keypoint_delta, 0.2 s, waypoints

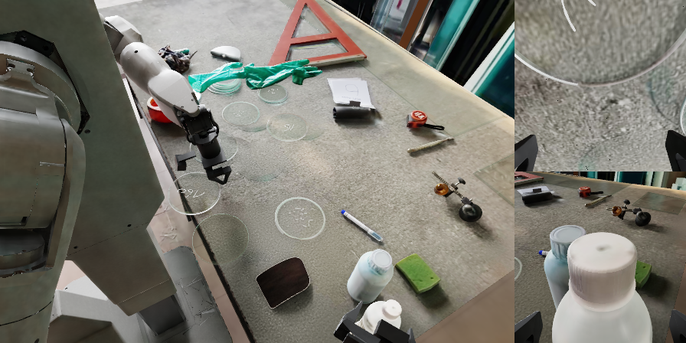R 235 635 184, 52 25 82, 84 0 -54, 89. L -112 735 638, 16 98 7, -32 -1 95, 89. Camera 804, 0 76 65, 100 0 0

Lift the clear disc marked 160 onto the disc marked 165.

R490430485495503502503503498 L499500500502500495502499505
